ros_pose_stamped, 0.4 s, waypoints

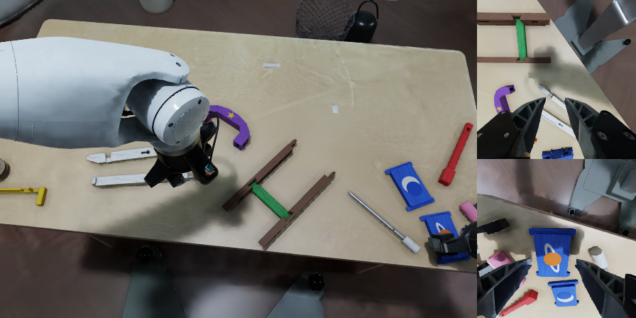R 404 -470 28, 25 9 -96, -34 94 0, 71. L 410 70 134, 1 -1 -100, -81 58 -1, 31. Camera 181 -62 745, 41 7 -91, 17 -99 0
right_pose: {position: {x: 0.4040, y: -0.4702, z: 0.0284}, orientation: {x: -0.170, y: 0.977, z: 0.022, w: 0.131}}
right_gripper: {position: 0.0712}
left_pose: {position: {x: 0.4097, y: 0.0702, z: 0.1344}, orientation: {x: -0.458, y: 0.889, z: -0.006, w: 0.001}}
left_gripper: {position: 0.0311}

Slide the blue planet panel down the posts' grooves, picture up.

right_pose: {position: {x: 0.4055, y: -0.4709, z: 0.0179}, orientation: {x: -0.170, y: 0.977, z: 0.021, w: 0.131}}
right_gripper: {position: 0.0319}
left_pose: {position: {x: 0.4097, y: 0.0700, z: 0.1344}, orientation: {x: -0.459, y: 0.889, z: -0.006, w: 0.001}}
left_gripper: {position: 0.0320}
